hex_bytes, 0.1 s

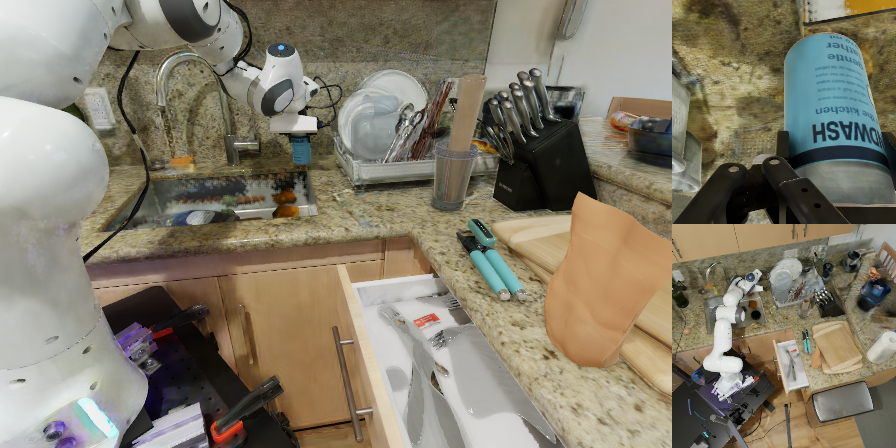R -125 266 1134, 3 79 61, -100 0 4, 61. Camera 515, 0 46 89, 100 1 0

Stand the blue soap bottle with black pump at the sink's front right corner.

7FD7FE7EC800800800C21
